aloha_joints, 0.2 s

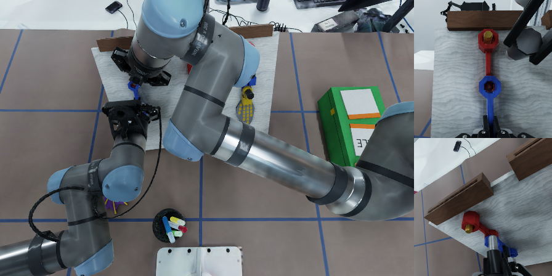R joints 36 -26 81 -75 109 91, 544 152 303, 23 42 -88, -23 -85 -47, 21. L joints -20 -116 -104 -104 -41 -79, 540 181 187, 88 10 -46, 12 -99 0, 8. Camera 199 -14 797, 34 -2 -94, -1 -100 2
[-0.348, -2.016, -1.811, -1.816, -0.714, -1.387, 0.09, 0.634, -0.450, 1.412, -1.317, 1.909, 1.587, 0.24]

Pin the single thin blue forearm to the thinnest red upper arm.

[-0.348, -2.016, -1.810, -1.816, -0.714, -1.387, 0.00, 0.631, -0.446, 1.404, -1.311, 1.906, 1.590, 0.06]
